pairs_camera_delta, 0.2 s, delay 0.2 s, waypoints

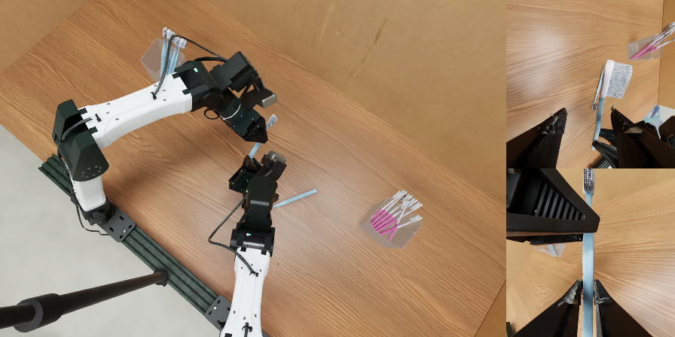R -8 -19 806, -11 -72 68, 80 34 49, 11. L 12 -87 803, 55 44 71, 52 49 -70, 54. Camera 946, 1 -26 -97

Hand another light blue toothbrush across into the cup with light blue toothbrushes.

R: position x=-4 y=-10 z=-20 rotation rx=+3.5 ry=+0.0 rz=-1.1 grip=-11 | L: position x=+4 y=+5 z=+5 rotation rx=-0.5 ry=+0.2 rz=+0.1 grip=+1
